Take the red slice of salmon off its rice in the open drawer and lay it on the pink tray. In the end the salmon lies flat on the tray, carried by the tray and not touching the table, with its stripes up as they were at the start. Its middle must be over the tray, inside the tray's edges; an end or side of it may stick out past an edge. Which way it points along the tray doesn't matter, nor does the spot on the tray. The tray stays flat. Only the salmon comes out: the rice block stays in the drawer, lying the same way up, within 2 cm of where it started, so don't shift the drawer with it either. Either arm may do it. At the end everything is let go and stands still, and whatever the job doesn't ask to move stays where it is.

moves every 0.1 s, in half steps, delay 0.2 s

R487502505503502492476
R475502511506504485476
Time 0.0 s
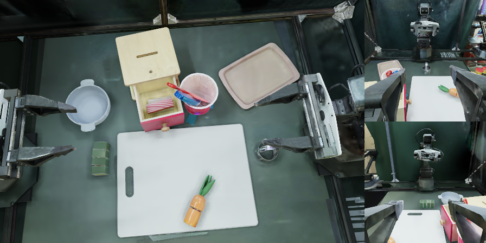C573 R538612282401504490510499401063 L458605277599497511511493401063

R458494520509508475486
R445490526512510467500
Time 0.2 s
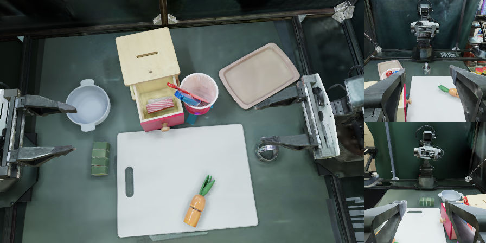C573 R537613282401508490510499401047 L458605277599497511511493401063

R441490528510508463500
R441488528510506463500
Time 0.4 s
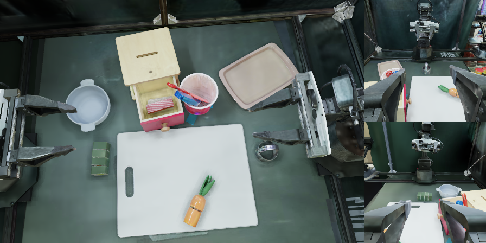C573 R533614283402517492509501400039 L458605277599497511511493401063

R441488526508504463500
R439488524506502462500
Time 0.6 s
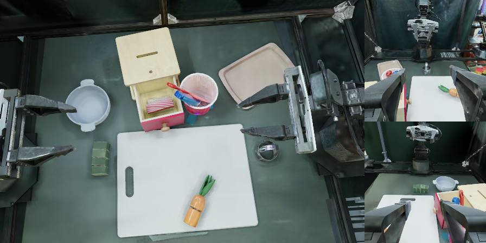C573 R528615285405530495507505400039 L458605277599497511511493401063

R439488522506500462500
R439486522506498462500
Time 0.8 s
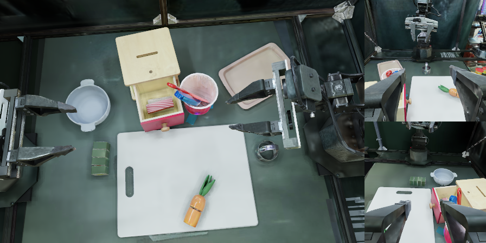C573 R523616287409542496507507401039 L458605277599497511511493401063

R439488524504498464500
R439490526504498464500
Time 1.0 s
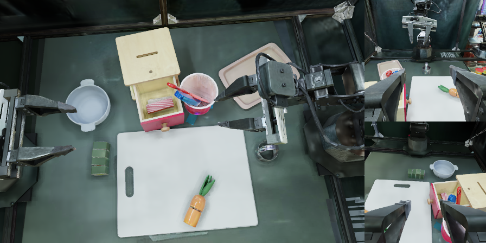C573 R518617289416554497509508401039 L458605277599497511511493401063

R439490528504496464500
R439490528504494464500
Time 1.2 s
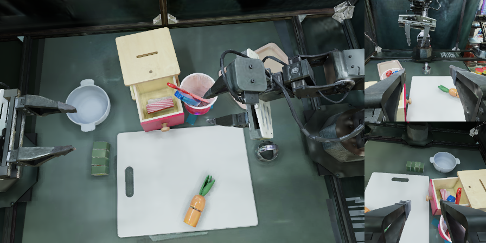C573 R513618290424565497512508401039 L458605277599497511511493401063

R438496532504494464500
R436498532502494464500
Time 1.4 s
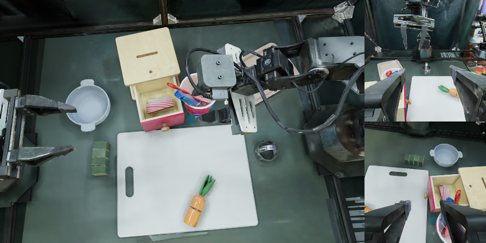C573 R508619292433574496515508401039 L458605277599497511511493401063

R436504535502494464500
R438508538502494464500
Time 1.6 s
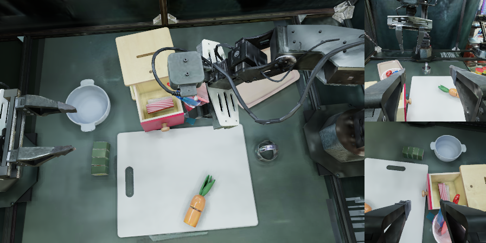C573 R502621294443582495518507402039 L458605277599497511511493401063

R441514540504494466500
R443516542503496468500
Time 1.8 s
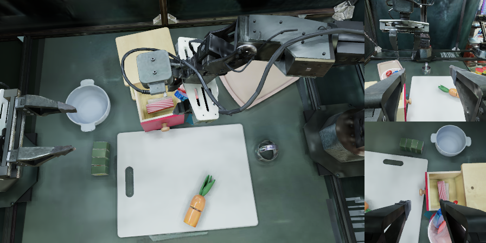C573 R497624297455589495521505402039 L458605277599497511511493401063

R462504532502498480500
R471506531504498482500
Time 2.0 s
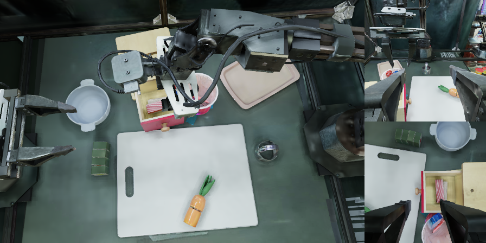C573 R491629300467594494524503403039 L458605277599497511511493401063

R473504531503498486500
R473508529503500486500
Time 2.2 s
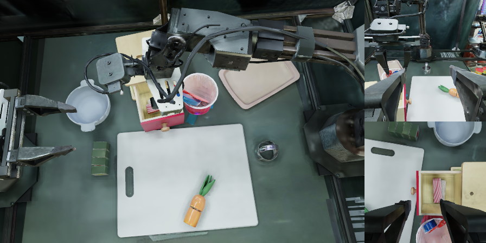C573 R488632302475597495525501403039 L458605277599497511511493401063

R479498528503500490500
R484490522503500494500
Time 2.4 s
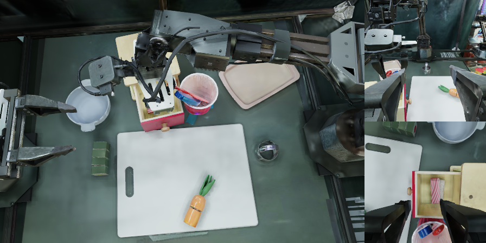C573 R486636304482598495526500403039 L458605277599497511511493401063

R488486519502500496500
R490484519504502498500
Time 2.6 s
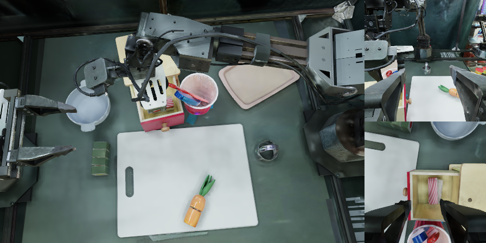C573 R484640306489599496526499404039 L458605277599497511511493401063

R490480515
R490476515502502502500
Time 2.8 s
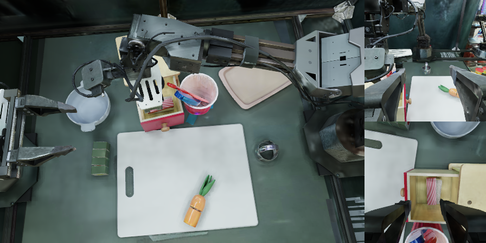C573 R483642307491600496527499404039 L458605277599497511511493401063

R495472514
R495472514502502504500
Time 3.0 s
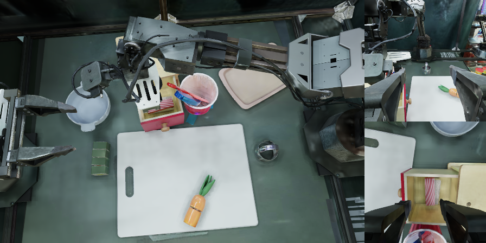C573 R483643307493600497527499404039 L458605277599497511511493401063

R495472514504502504500
R495474512502502502500
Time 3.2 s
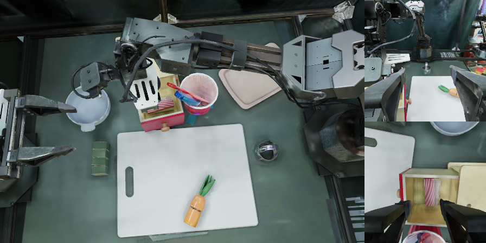C573 R482644308495600497526498404039 L458605277599497511511493401063

R497470512
R497466508501502506500
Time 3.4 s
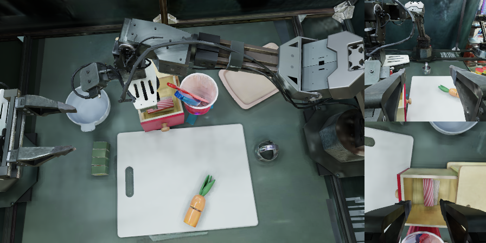C573 R482645308496600497526499404039 L458605277599497511511493401063

R497460510501502510500
R497462508501502510500
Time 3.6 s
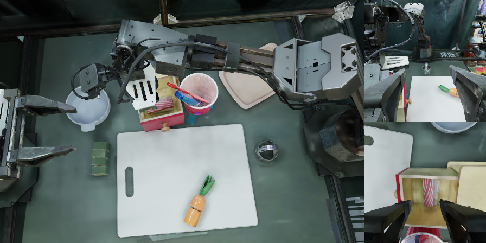C573 R482646308498600497526498404039 L458605277599497511511493401063

R497460508501502510500
R501462506501502508500
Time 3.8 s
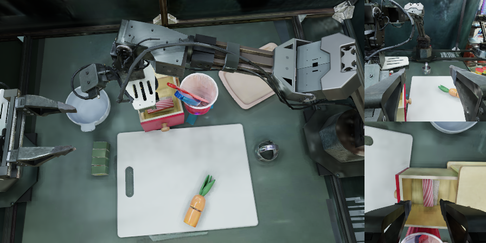C573 R482646309498600498526498404039 L458605277599497511511493401063

R501460506501502508500
R501462506501502508500
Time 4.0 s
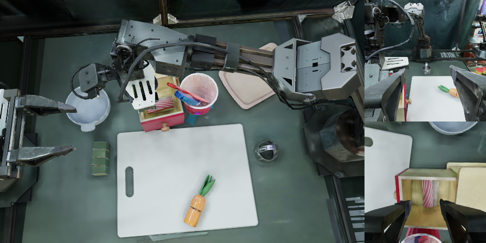C573 R482646309497600498526498404039 L458605277599497511511493401063

R501462506501500508500
R501460506501500508500
R499460506501502508500
R501458506501502508500
R501460506501502508500
R501460508501502508500
R499460506501500508500
R499458506501502508500
R501460506501502508500
R499460506501502508500
R499460506501502508500
R499460506501502508500
R499458506501500508500
R499460506501500508500
R497460508501502508500
R497460508501502508500
R497460508501502510500
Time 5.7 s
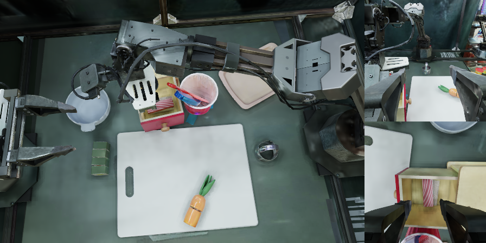C573 R482646309498600498526498404039 L458605277599497511511493401063

R497460508501502510500
R499460506501502508500
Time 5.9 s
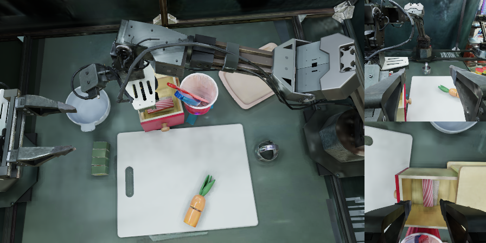C573 R482646309498600498526498404039 L458605277599497511511493401063

R501460506501502508500
R501460506501502508500
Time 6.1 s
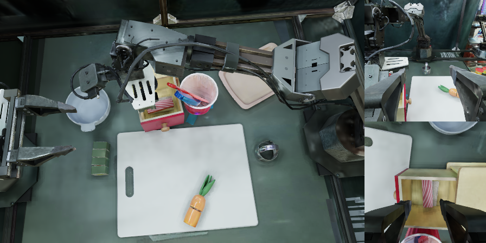C573 R481646309497600498526499404039 L458605277599497511511493401063

R507474509504500500500
R515490510505500494500
R517516510505500490500
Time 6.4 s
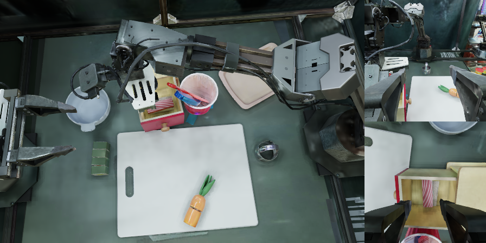C573 R482646309498600498526499404039 L458605277599497511511493401063

R515534508505498490500
R511522507505498494500
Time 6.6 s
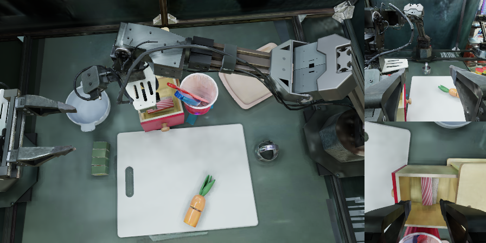C573 R483649310502600499526499403039 L458605277599497511511493401063

R504522500
R500522500
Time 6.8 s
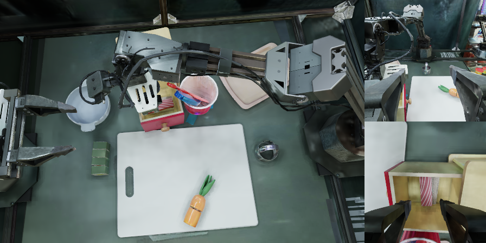C573 R485654310507600500526499403039 L458605277599497511511493401063

R498518498
R498512498
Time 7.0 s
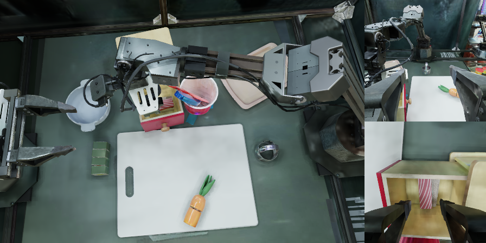C573 R485658311508600501526499404039 L458605277599497511511493401063

R498506500
R496504500
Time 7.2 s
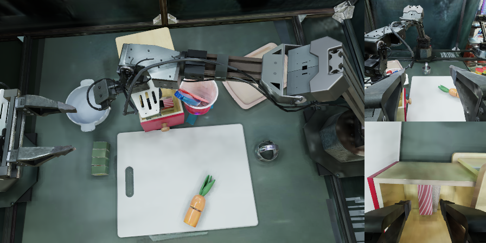C573 R485663311508600501526499404039 L458605277599497511511493401063

R496496500
R496492500
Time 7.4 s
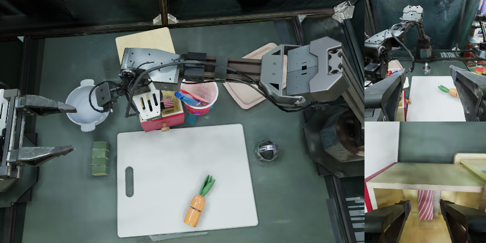C573 R485666311508600501527499404039 L458605277599497511511493401063

R496488498
R496488498
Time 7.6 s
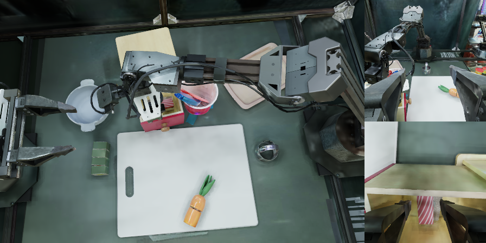C573 R485668311508600501527499404039 L458605277599497511511493401063

R496486500
R496484500
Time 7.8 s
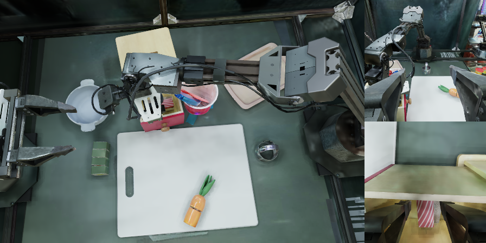C573 R486670311508600501527499404039 L458605277599497511511493401063

R496486500
R496486498
